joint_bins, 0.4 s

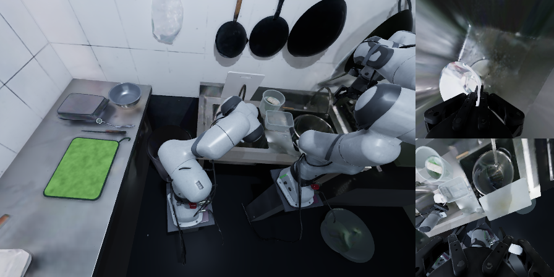R joints -42 -32 0 -139 -2 97 -8, 241 -538 667, -14 10 -98, -58 -82 0, 85. L joints -61 72 24 -103 44 194 -23, 457 -91 111, 34 -11 -93, -93 -20 -32, 8. Camera -259 311 1274, 53 -16 -83, -17 -98 8

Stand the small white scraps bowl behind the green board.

128 128 128 128 128 128 128 244 118 95 137 93 137 135 127 0
